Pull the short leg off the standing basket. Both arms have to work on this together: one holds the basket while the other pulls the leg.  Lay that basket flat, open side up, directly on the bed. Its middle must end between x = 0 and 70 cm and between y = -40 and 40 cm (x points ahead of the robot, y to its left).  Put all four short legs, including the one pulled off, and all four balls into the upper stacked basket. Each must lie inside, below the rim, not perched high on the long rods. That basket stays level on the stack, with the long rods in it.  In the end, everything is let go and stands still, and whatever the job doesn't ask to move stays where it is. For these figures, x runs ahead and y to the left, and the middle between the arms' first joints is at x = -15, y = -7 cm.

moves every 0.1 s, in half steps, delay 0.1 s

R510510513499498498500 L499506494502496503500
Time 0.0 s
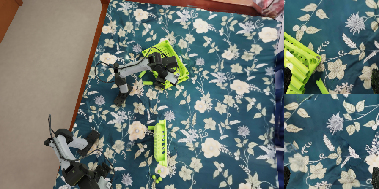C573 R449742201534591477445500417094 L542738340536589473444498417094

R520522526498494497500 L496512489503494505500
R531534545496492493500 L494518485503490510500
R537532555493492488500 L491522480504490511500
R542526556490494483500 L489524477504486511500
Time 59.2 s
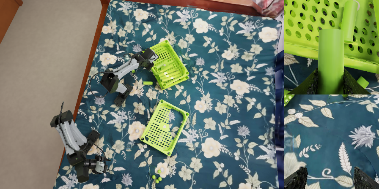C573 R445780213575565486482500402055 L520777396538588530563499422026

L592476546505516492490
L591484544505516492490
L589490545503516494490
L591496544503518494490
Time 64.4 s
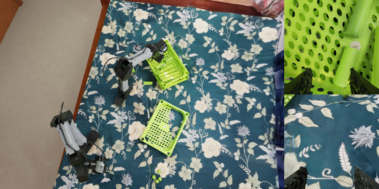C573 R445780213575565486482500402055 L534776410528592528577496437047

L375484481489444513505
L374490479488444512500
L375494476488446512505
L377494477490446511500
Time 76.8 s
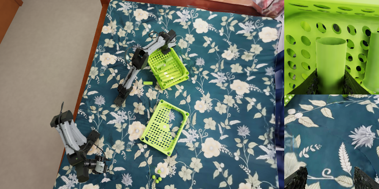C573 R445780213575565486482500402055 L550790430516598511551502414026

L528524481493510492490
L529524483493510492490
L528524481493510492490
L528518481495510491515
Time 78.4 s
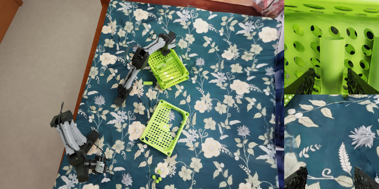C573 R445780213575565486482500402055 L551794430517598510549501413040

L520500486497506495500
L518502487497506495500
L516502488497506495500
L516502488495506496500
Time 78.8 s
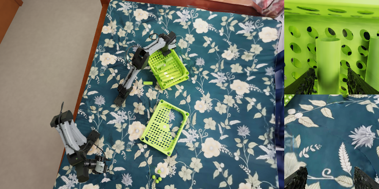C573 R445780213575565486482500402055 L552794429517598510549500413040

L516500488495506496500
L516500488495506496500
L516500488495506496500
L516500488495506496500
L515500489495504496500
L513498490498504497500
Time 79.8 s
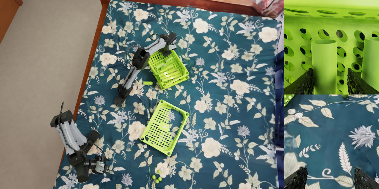C573 R445780213575565486482500402055 L553795428518598508547499412040

L506494499
L506494499
L506494499
L506494499
L502470496
L499446494
L485430483501504495500
L470424469503508494500
L452432454503510494500
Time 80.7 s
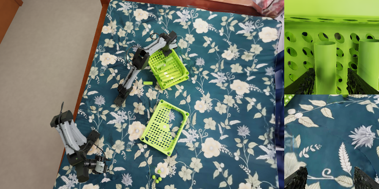C573 R445780213575565486482500402055 L553792428520598508546498411040

L446434448507510491500
L447440453509512488500
L452448458511512484500
L452454458512514481500
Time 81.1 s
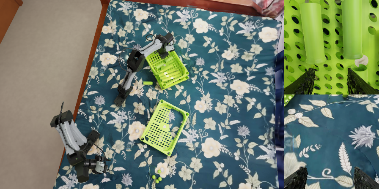C573 R445780213575565486482500402055 L545786418521598506540497409040

L451454457514514480500
L447450457515514477506
L446446460515514477506
L445450458515514477506
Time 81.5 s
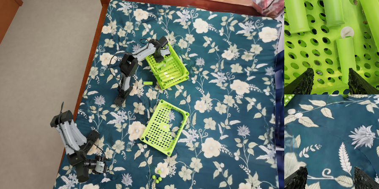C573 R445780213575565486482500402055 L536782408527596507533497406044

L447454457513516479500
L444464452511516480505
L443468450511516480500
L442476448509516481505
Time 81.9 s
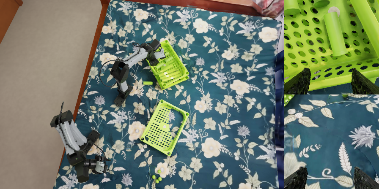C573 R445780213575565486482500402055 L527777400535593508525499403051

L443482446509516481500
L449496444508516479505
L451508441507518480500
L461522442505518481505
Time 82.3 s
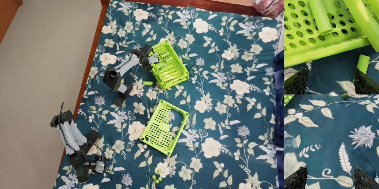C573 R445780213575565486482500402055 L517777390543590507518499402057

L468532445504518479500
L477542449504518479500
L482546450506516478500
L490546455505516476500
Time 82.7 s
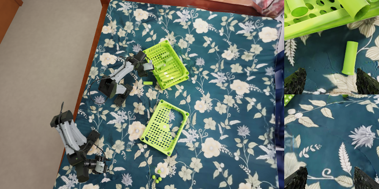C573 R445780213575565486482500402055 L510784380548588502509497400060

L493542460506516478500
L497528476505512481500
L503522482506510483500
L504518486506508483500
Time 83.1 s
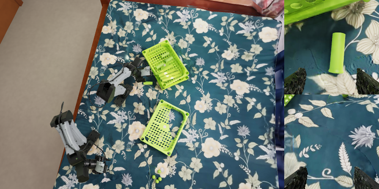C573 R445780213575565486482500402055 L507793372553584497501496400060

L501520486505506485500
L502516487504504486500
L503512494505504488500
L505510497505502488500
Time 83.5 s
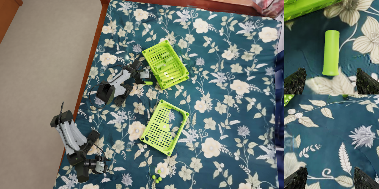C573 R445780213575565486482500402055 L506797369556583495498496400060

L506510499506500490500
L506512499504500491500
L507510500504500491500
L507508500502500492500
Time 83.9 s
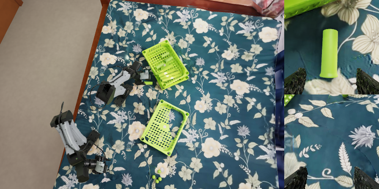C573 R445780213575565486482500402055 L506799369558582495497497400060

L505506501502500492500
L504504500500498493500
hold
hold
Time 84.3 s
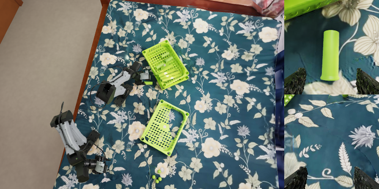C573 R445780213575565486482500402055 L507800369559581496496498400060

hold
hold
hold
L502496499
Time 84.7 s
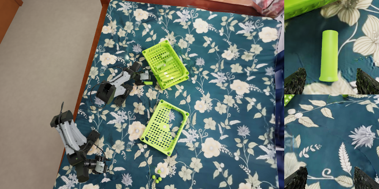C573 R445780213575565486482500402055 L507801369560580496496498400060

L501496502
hold
hold
hold
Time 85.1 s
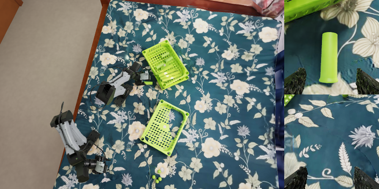C573 R445780213575565486482500402055 L507800368561579496495498400060

L504516502
L506530503498500501500
L511542503
L515542505
L515528505
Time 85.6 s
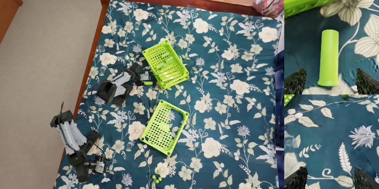C573 R445780213575565486482500402055 L508805368560580495496496400060

L516520507506502499500
L516516511508500498500
L511522507
L508520505
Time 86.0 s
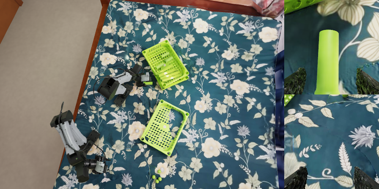C573 R445780213575565486482500402055 L510809368561579494495496400060

L507518508
L507518508
L506522506
L504520507503500505500
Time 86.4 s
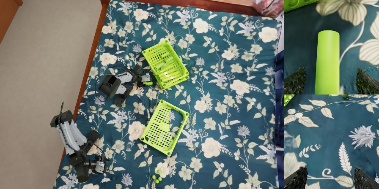C573 R445780213575565486482500402055 L511811368562578494495496400060

L502514508505500504500
L501510509505498504500
L500506507505498504500
L499508505504498507500
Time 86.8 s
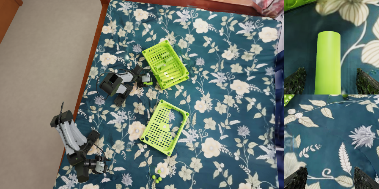C573 R445780213575565486482500402055 L511812368563578494495497400060

L498508504504500507500
L496508505504500507500
L496508505504498507500
L494508506504498507500
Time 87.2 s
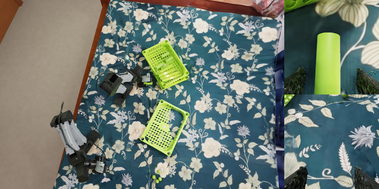C573 R445780213575565486482500402055 L512812368563578494495497400060

L494508506504498507500
L494508506504498507500
L494508506504498507500
L494508506504498507500
L496508505503500505500
L497506502
L498504501
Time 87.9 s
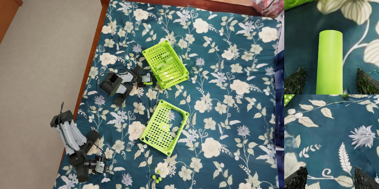C573 R445780213575565486482500402055 L511813369561579496496498400060

hold
hold
L500502500501500502460
L500502500501500502460
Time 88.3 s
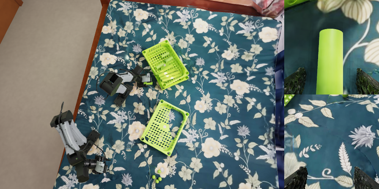C573 R445780213575565486482500402055 L511813369561579496496498400051

L500502500500500500460
L500500500500500500472
L500500500500500500473
L500500500500500500473
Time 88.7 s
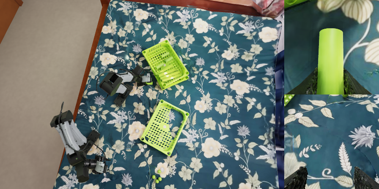C573 R445780213575565486482500402055 L511813369561579496496498400028

L496490500
L491478501
L485458502
L481442504
L478426510497498499490
L477418511496496498490
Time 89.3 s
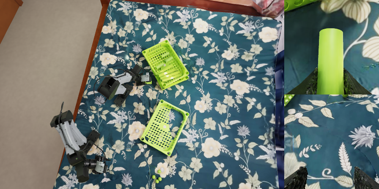C573 R445780213575565486482500402055 L509808370561579499498500400028

L473412509492494498490
L470406508491494496490
L476398514490492494490
L482394517491492493490
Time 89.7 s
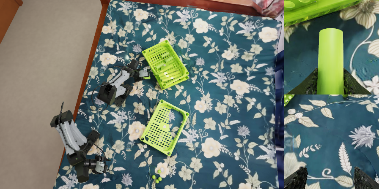C573 R445780213575565486482500402055 L505796376561579505505502400028

L497398518490492492490
L508406521490492492490
L521422527489490493490
L528430537489486493490
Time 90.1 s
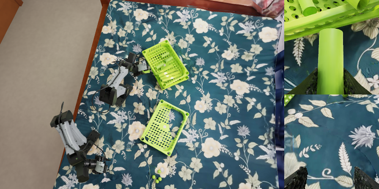C573 R445780213575565486482500402055 L504781383562578510511504401028

L539446547488482495490
L546456554492480498490
L554464564497480499490
L555468577502476499490
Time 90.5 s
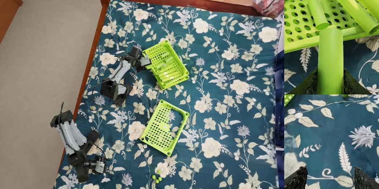C573 R445780213575565486482500402055 L510776389562578508518497402028

L557470585504474500490
L558470587506474499490
L559470588506474499490
L560472590506474499490
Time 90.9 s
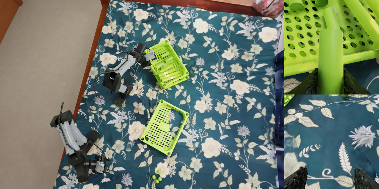C573 R445780213575565486482500402055 L518776399558580512527495404028

L560478590506476499490
L559482588508476498490
L556488588508476498490
L557490589508476498490
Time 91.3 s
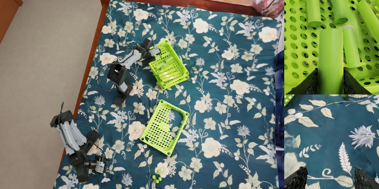C573 R445780213575565486482500402055 L527777410555582517536495407028

L558492591508476498490
L558494591508476498490
L557496589508476498490
L556496588508476498490
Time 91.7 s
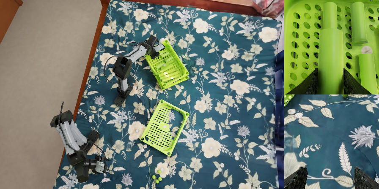C573 R445780213575565486482500402055 L535781421551583522545496411028

L554504584508476498490
L552510581508478498490
L540516564507482496490
L530520552507486496490
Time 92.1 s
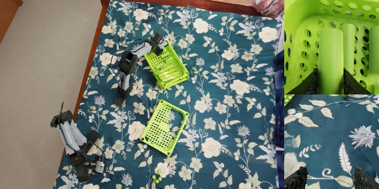C573 R445780213575565486482500402055 L542785431547584527553497415028

L522516538507490496490
L522514533509492495490
L519514528509494495490
L517518525507496496490
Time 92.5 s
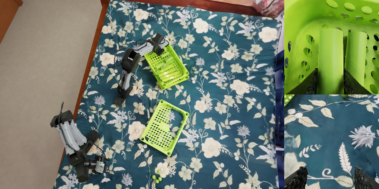C573 R445780213575565486482500402055 L544790434547584528556497417028

L513516518505498497514
L507516512503498498514
L505512509503498501512
L502508508
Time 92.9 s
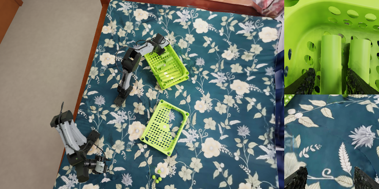C573 R445780213575565486482500402055 L545791436548582530557497418040

L504508507
L504508507
L501486506
L500466504
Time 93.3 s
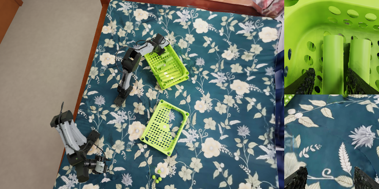C573 R445780213575565486482500402055 L546792436548582530557498418040

L498436504
L497404502
L497382502
L492374498
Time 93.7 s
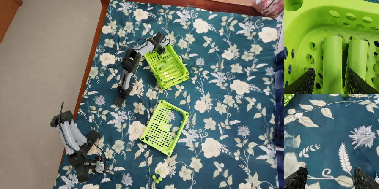C573 R445780213575565486482500402055 L546787436547583529557497418040

L488386495503498498512
L486402492503498498512
L486432492502498499506
L487452494
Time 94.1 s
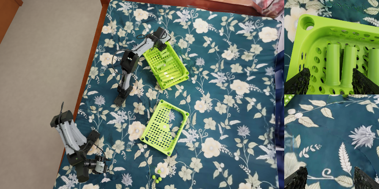C573 R445780213575565486482500402055 L545775436547583530557498418052

L492458498
L494458501
L496454505505498497500
L497454506507498496500
